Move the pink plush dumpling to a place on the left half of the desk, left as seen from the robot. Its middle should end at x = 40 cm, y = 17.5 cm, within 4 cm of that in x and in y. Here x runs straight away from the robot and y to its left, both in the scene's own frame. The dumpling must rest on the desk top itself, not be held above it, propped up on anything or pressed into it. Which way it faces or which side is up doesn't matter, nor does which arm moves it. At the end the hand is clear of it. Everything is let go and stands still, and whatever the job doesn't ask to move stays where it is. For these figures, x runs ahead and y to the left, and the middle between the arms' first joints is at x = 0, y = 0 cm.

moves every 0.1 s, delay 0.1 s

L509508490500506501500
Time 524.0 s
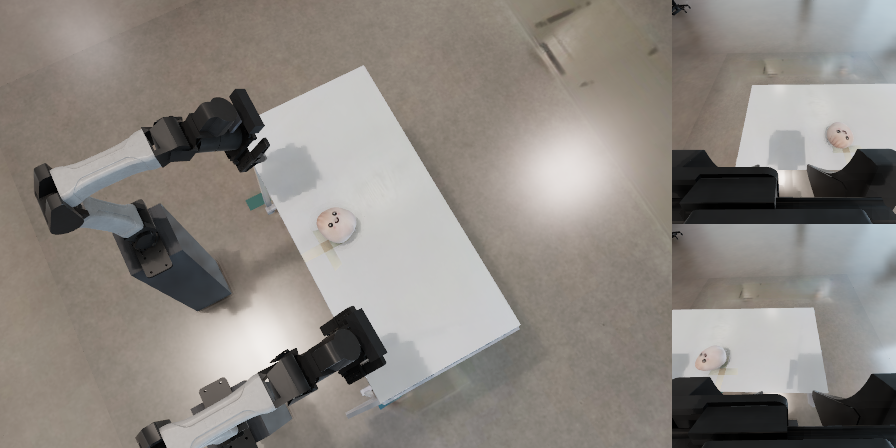C574 R515811275562569537550501413074 L458812383564568535547501412072

L518515481500511502500
L525522473499516503500
L529531468498519505500
L529540468498519507500
L527544468498519508500
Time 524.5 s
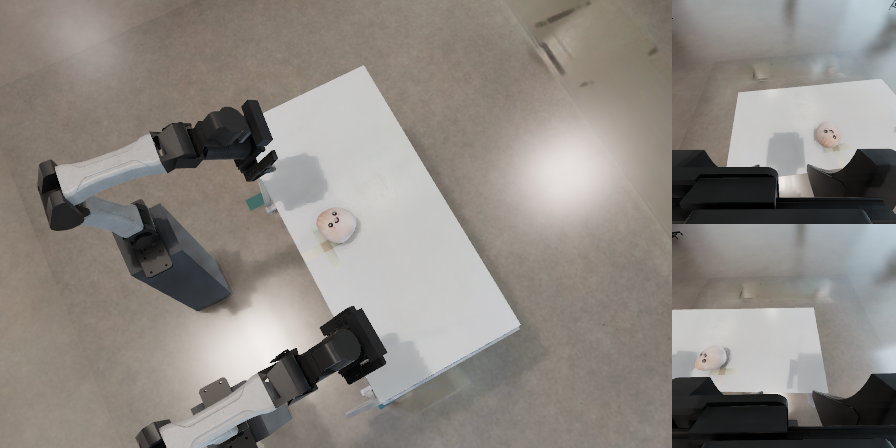C574 R515811275562569537550501413074 L465813376569566527535502406072

L526545468498520508500
L526544469498520508500
L525543469498520507500
L524545469499521507500
L523545469499521507500
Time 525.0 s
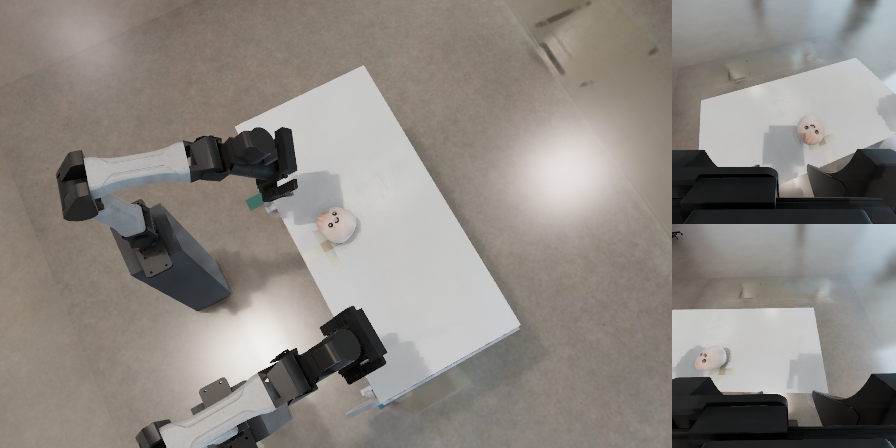C574 R515811275562569537550501413074 L476824365570571511513502401072

L522544471499520507500
L514538477499515506500
L511533482499513505500
L510529486499512504500
L509530486499512504500
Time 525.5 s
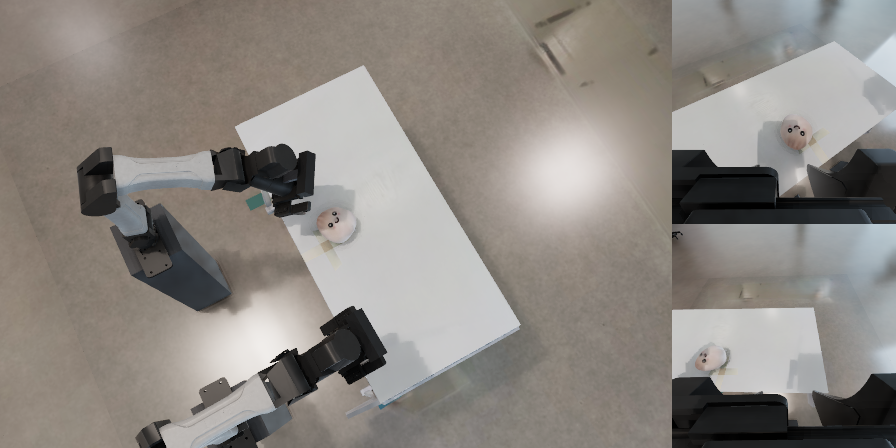C574 R515811275562569537550501413074 L483833358568573498495502400072

L507531486499511505500
L506526487499510505500
L505523488499509504500
L504522489499508504500
L505519490499507503500
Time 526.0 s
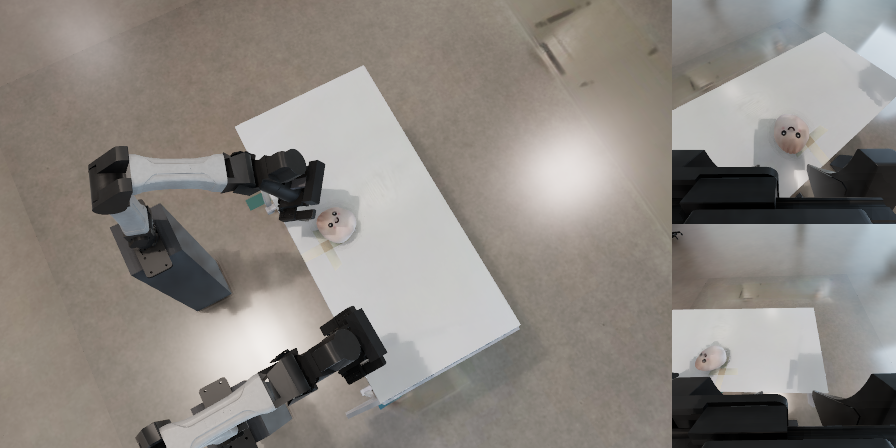C574 R515811275562569537550501413074 L485840355566575492486501401072

L505518490499507503500
L505518490499507503500
L504516491499506503500
L503513492499505503500
L502511493499504502500
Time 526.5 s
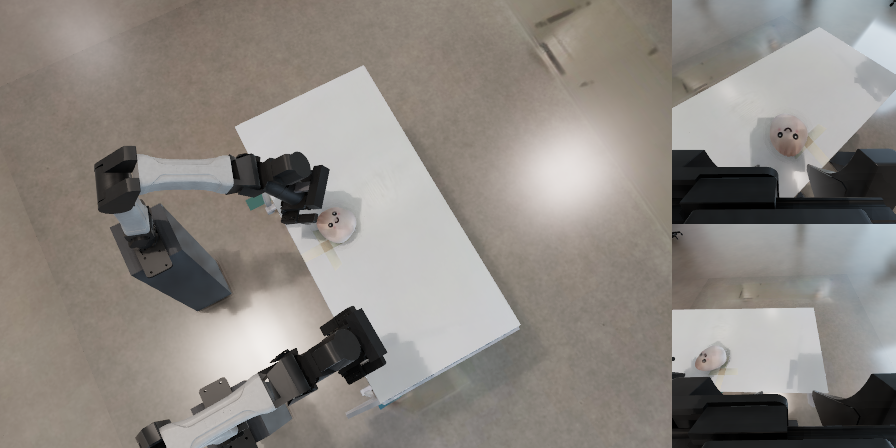C574 R515811275562569537550501413074 L486842354564576488481501402072

L501510493499503502500
L500511493499503503500
L500512494499503503500
L499511495499502503500
L499508497
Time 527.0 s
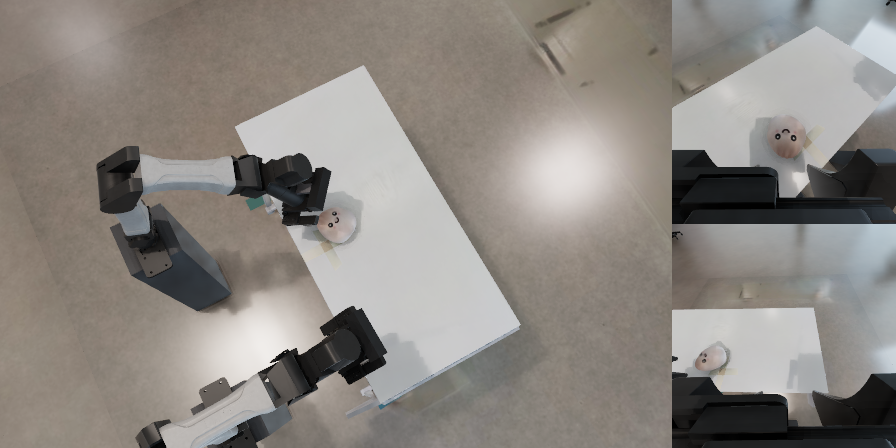C574 R515811275562569537550501413074 L487844353564576487479500402072

L499503499
hold
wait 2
L510512498500501500500
L518521496
L521523496500502500500
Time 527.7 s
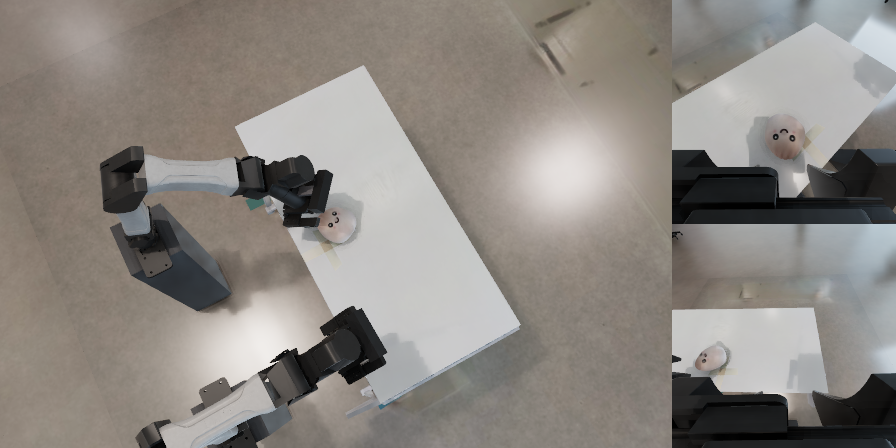C574 R515811275562569537550501413074 L488847352562577486478499402072

L520519496
L520510499501500497500
L521505500501500496500
L517502500501499496500
L513503501501499497500
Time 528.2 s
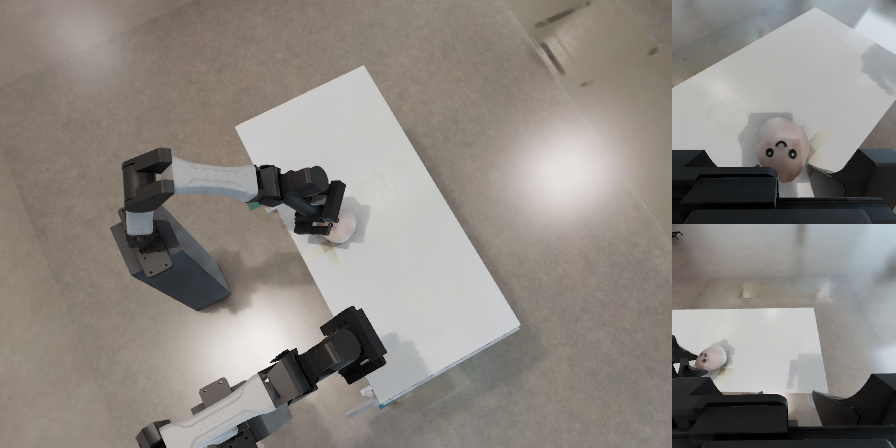C574 R515811275562569537550501413074 L493856350560578484476499403072

L511503501
L510504501
L510504501
L509504502
L509502502
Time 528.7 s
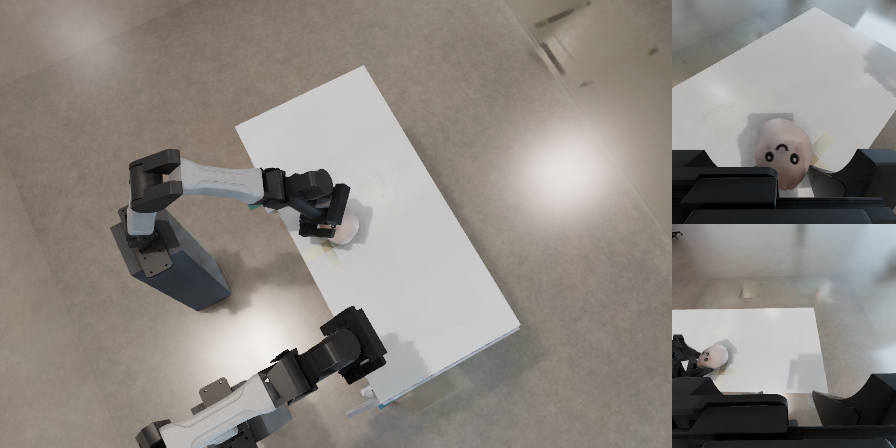C574 R515811275562569537550501413074 L496858350561578483475499403072

L508501502
L507501502
L507500502
L506499503
L505499504500497499500
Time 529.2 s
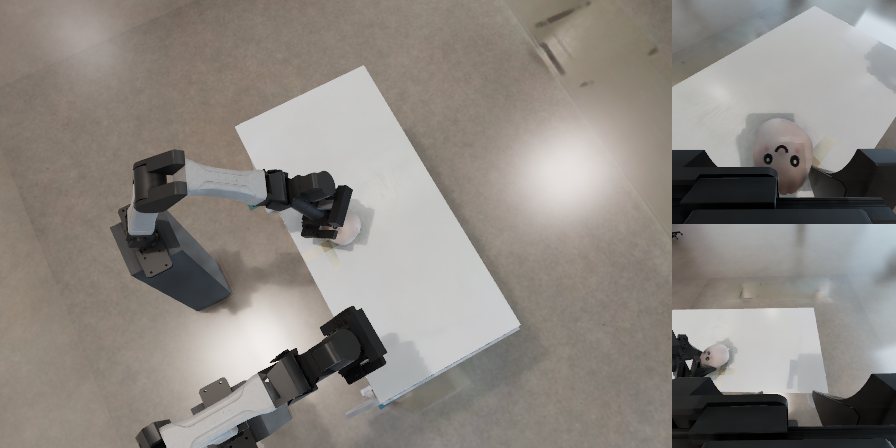C574 R515811275562569537550501413074 L497860349561577483474499403072

L504498504500497499500
L504498503
L503498503
L503499503
L501500503
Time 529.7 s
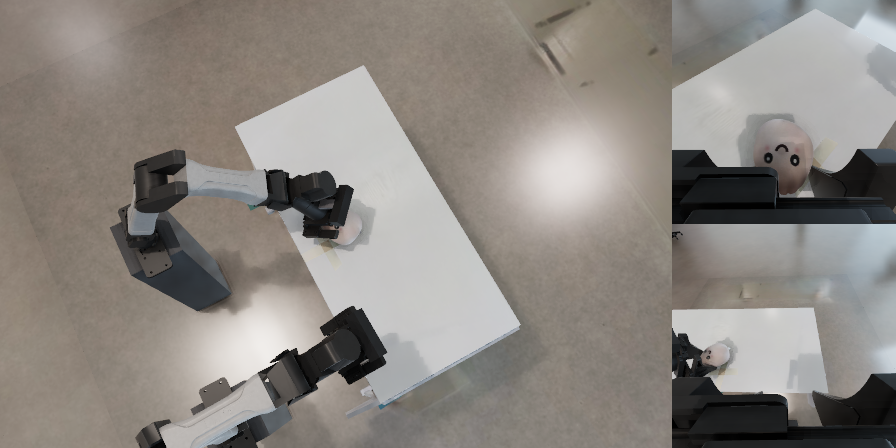C574 R515811275562569537550501413074 L498859349562577483475499403072

L500500502
hold
hold
hold
hold
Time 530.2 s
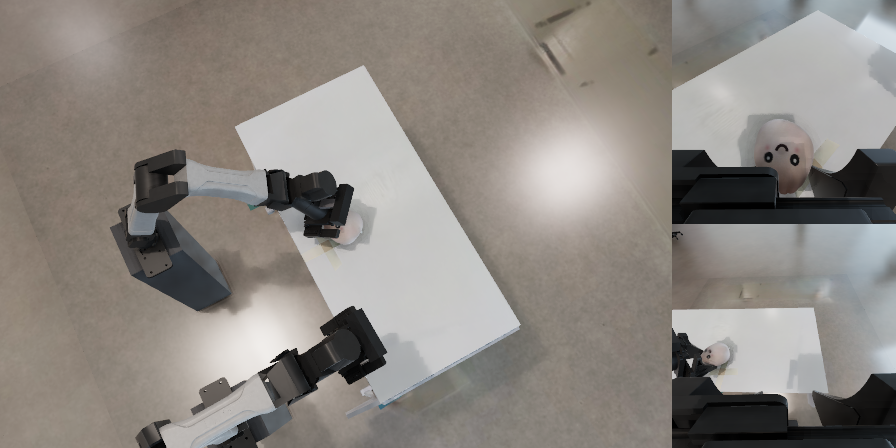C574 R515811275562569537550501413074 L498859350562577484476499403072

L499500501500500500495
L499500501500500500495
L499500500500500500495
L499500500500500500495
L499500500500500500495
L499500500500500500495
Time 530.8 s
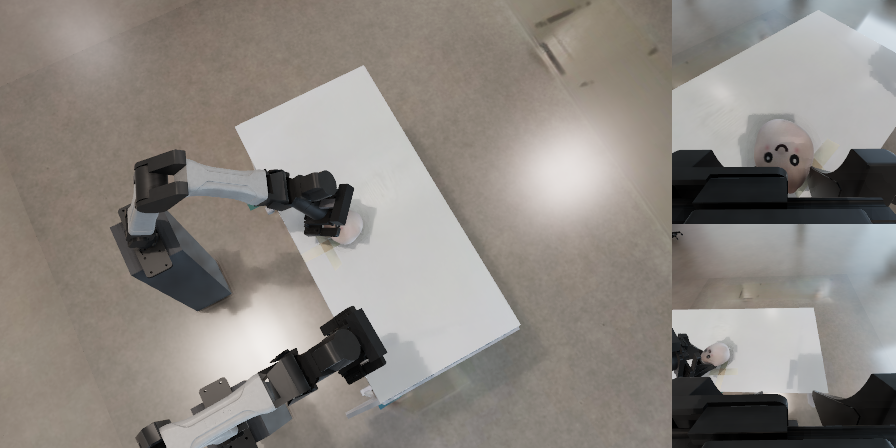C574 R515811275562569537550501413074 L498859350562577484476499403064

L499500500500500500495
L499500500500500500495
L499500500500500500495
L499500500500500500509
L499501500
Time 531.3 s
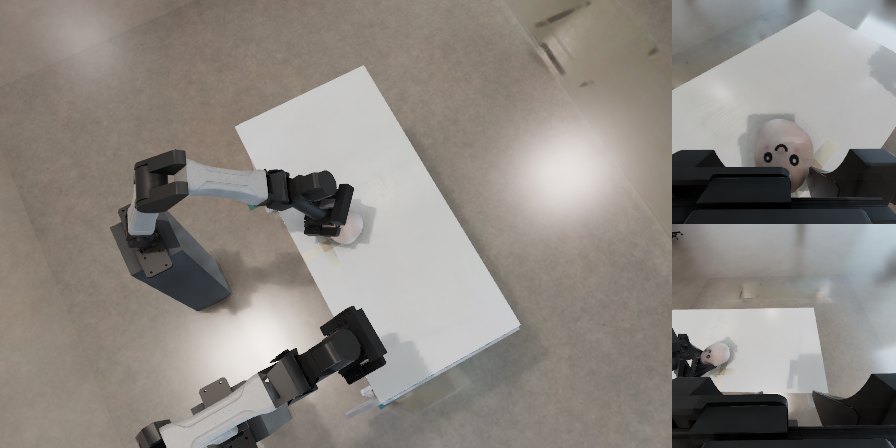C574 R515811275562569537550501413074 L498859350562577484476499403062

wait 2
L498490501
L496479503
L489470508
L482461513
L474459522
L468463528
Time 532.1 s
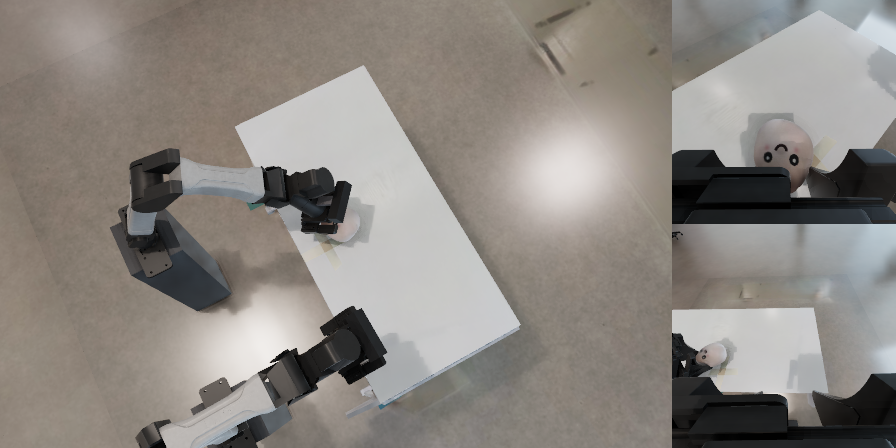C574 R515811275562569537550501413074 L496855352562577485478499402062

L468475523
L461493519499504503500
L457505517498506505500
L460508513498506505500
L462509515498505503500
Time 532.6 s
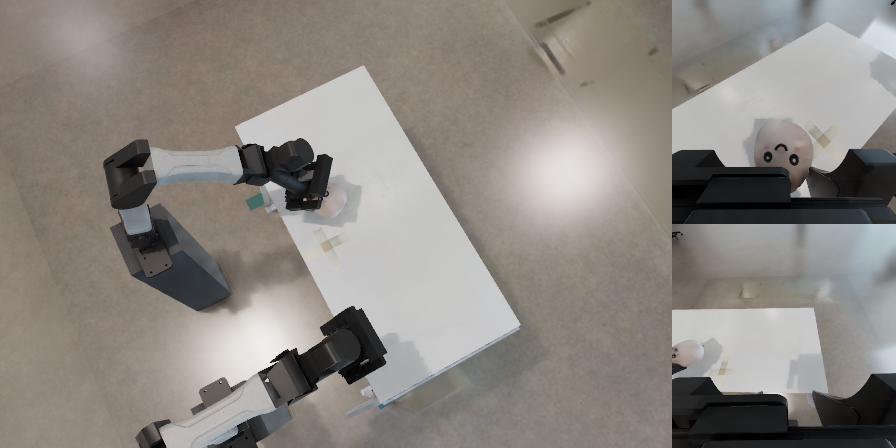C574 R515811275562569537550501413074 L486849364564576488481501402062

L467508513499506501500
L470507511499506500500
L480502507499506498500
L487502503499505497500
L492502501499505496500
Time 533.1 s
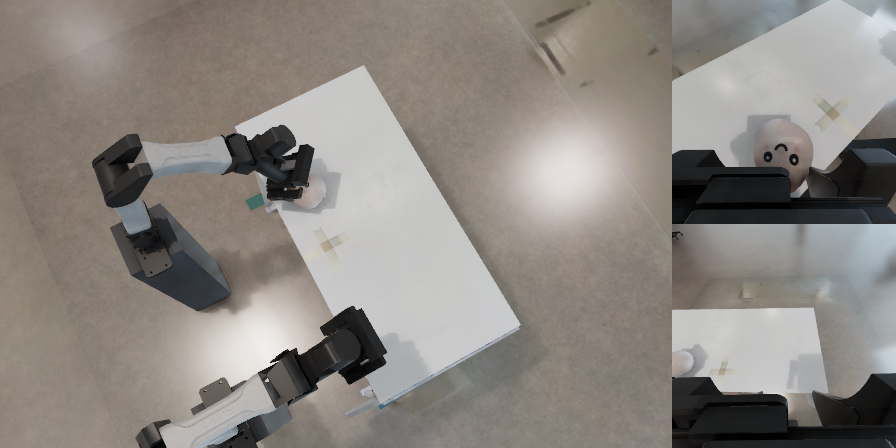C574 R515811275562569537550501413074 L475855371560579487480499402062

L495503501500505496500
L496502502500504496500
L498501502500504496500
L498501502500504496500
L498502502500503496500
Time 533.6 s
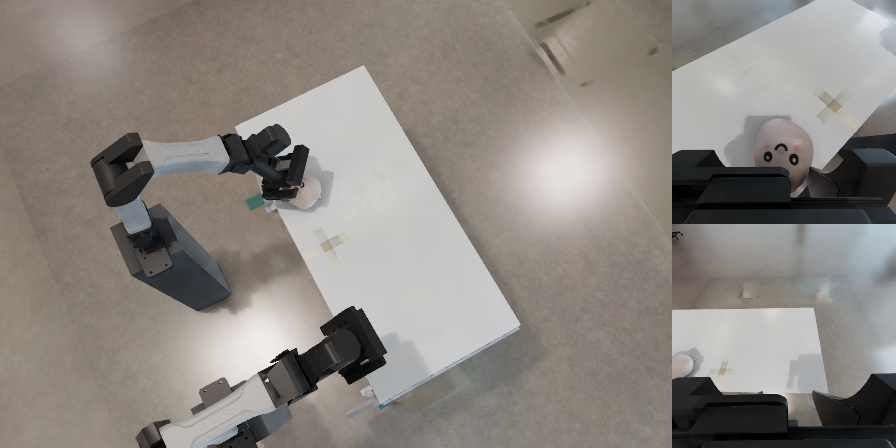C574 R515811275562569537550501413074 L472858372561578486479498402062

L497503502500503497500
L497504501500503497500
L498501500499503498500
L498501499499503498500
L498500499499503499500
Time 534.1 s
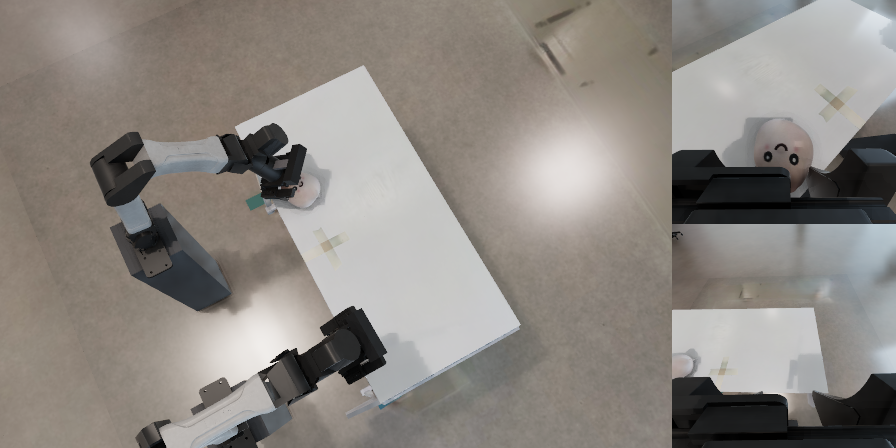C574 R515811275562569537550501413074 L471859373562577486479499402062

L498500498499503499500
L498500498499503499500
L498500498
L498501498
L498501498
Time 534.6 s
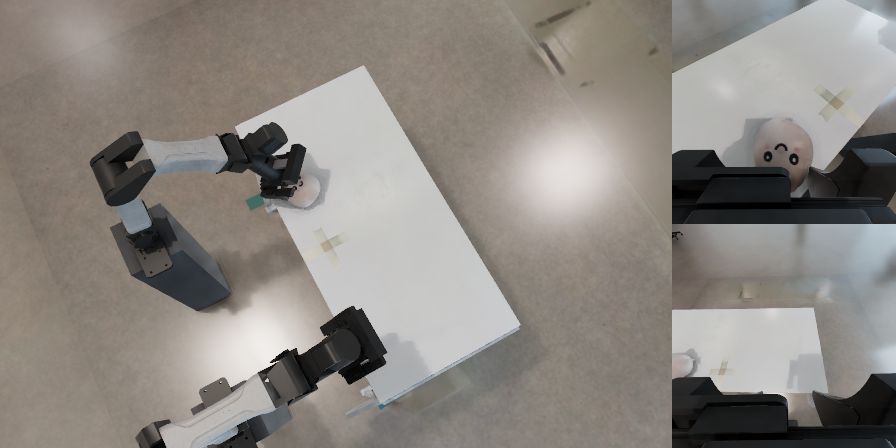C574 R515811275562569537550501413074 L471859373563576485477499403062

L499500498
hold
hold
hold
hold
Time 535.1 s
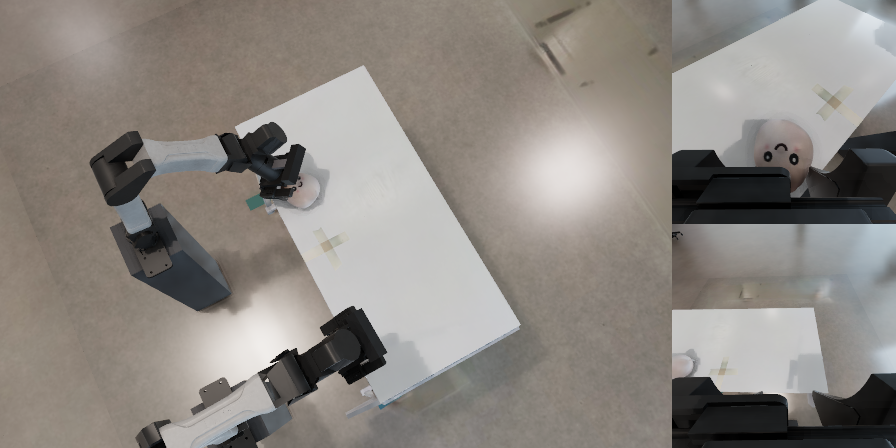C574 R515811275562569537550501413074 L471859373563576483476499403062

L499500500500499500514
L499500500500500500512
L500500500500500500508
L501498500
L501498501
L501498501
L498497501
L494496502
L484489505
L474483506
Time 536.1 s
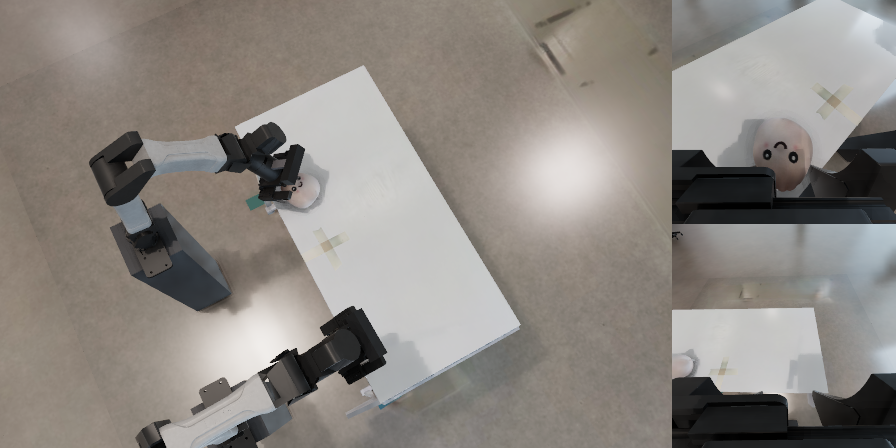C574 R515811275562569537550501413074 L470859373563576483476499403075

L466473506
L461468504
L463465500498502504500
L466464498497502505500
L478474496497502505500
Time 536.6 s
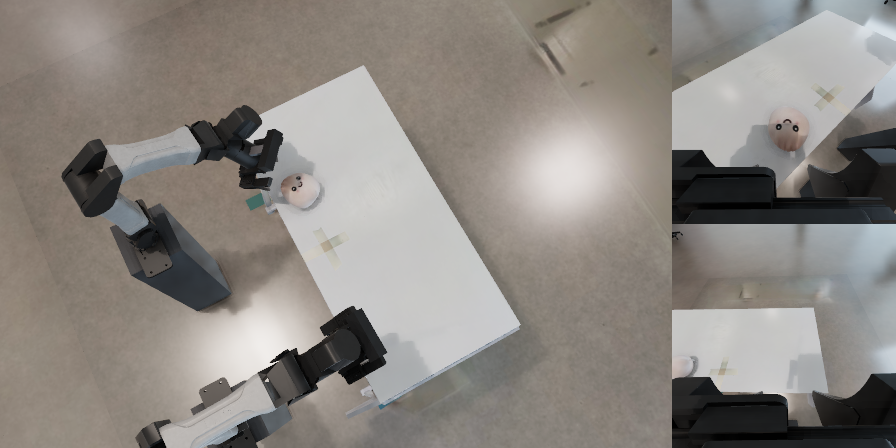C574 R515811275562569537550501413074 L460847378566574486478501402075

L488484495498502503500
L493495494498502503500
L494499495498502503500
L496498496
L498497498
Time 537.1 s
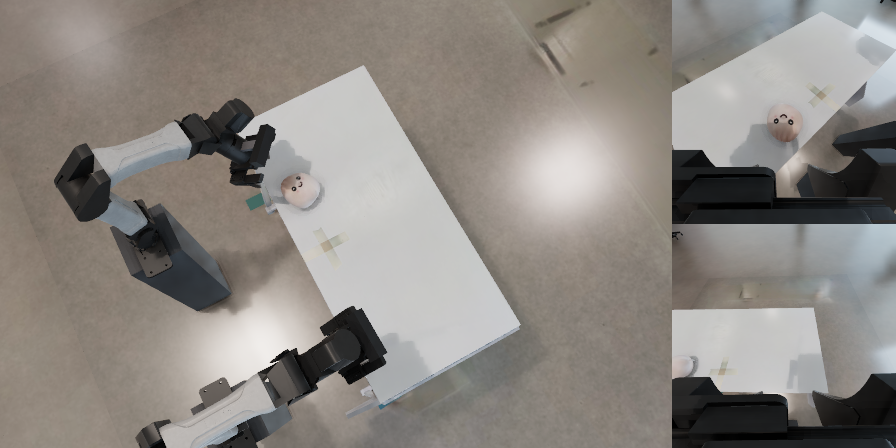C574 R515811275562569537550501413074 L456843377564575484477500403075

L499496499
L501496500
L502497501
hold
hold
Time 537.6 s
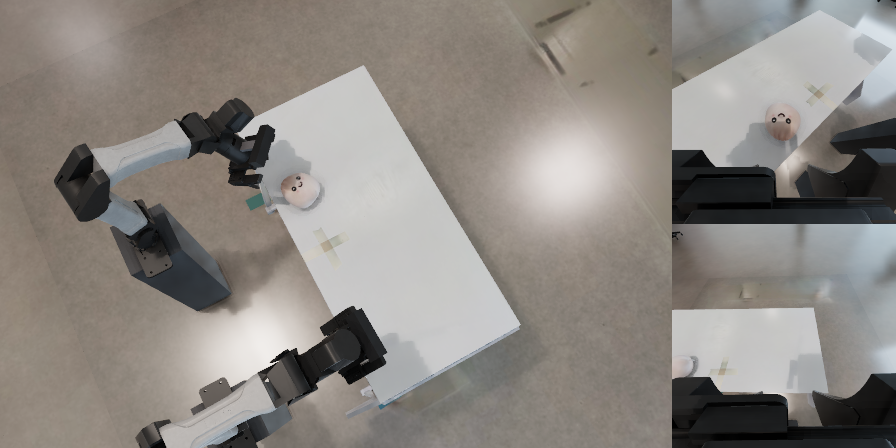C574 R515811275562569537550501413074 L455842377563576483476499403075

hold
hold
hold
hold
hold
